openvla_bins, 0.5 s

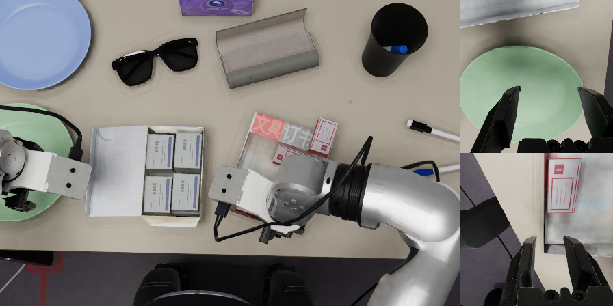R 73 96 853, 1 24 97, 33 -92 22, 27. L -278 44 840, 0 25 97, -19 95 -25, 57. Camera 905, 0 -24 -97

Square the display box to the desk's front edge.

128 128 129 128 128 128 82 128 128 128 128 128 128 176
